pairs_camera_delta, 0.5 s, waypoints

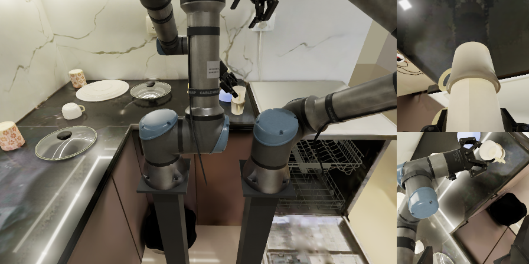R 137 -362 728, -38 50 78, 59 78 -22, 87. L 188 -185 1090, 65 74 15, 41 -52 75, 62. Camera 579, -3 -82 -57

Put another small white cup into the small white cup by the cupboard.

L: position x=+1 y=+6 z=+5 rotation rx=+0.2 ry=+0.0 rz=+0.0 grip=-39
